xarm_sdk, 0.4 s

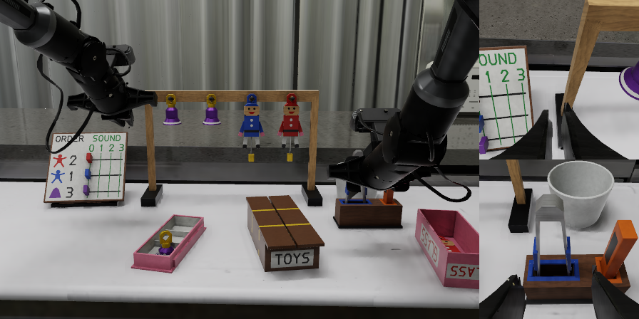R 462 -250 96, 85 5 -52, 6 -100 0, 50. L 553 186 186, 79 -6 -61, -3 -100 6, 7. Camera -271 -71 323, 97 5 -25, 5 -100 0
right.set_servo_cartesian([461.6, -249.7, 95.8, 179.7, -58.9, 3.7])
right.set_gripper_position(423)
left.set_servo_cartesian([552.6, 185.7, 185.6, 174.4, -52.3, 2.6])
left.set_gripper_position(59)

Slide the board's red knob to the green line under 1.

right.set_servo_cartesian([461.6, -249.6, 95.5, 179.6, -58.8, 3.9])
right.set_gripper_position(429)
left.set_servo_cartesian([560.1, 241.4, 153.9, 168.9, -58.2, 9.7])
left.set_gripper_position(2)
